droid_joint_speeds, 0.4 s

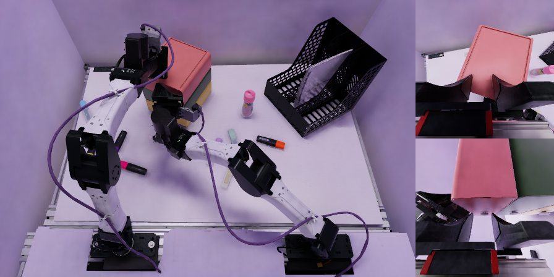R joints 57 149 121 29 60 91, 474 201 197, 100 -5 1, 1 2 -100, 46. L joints -10 107 97 -19 1 0, 538 209 246, 86 -16 -48, -18 -98 0, 50. Camera -171 25 972, 50 2 -86, 1 -100 -1

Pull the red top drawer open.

[0.05, -0.05, -0.09, 0.11, 0.05, -0.01, 1.00, 0.00, 0.00, 0.00, 0.00, 0.02, 0.01, 0.40]
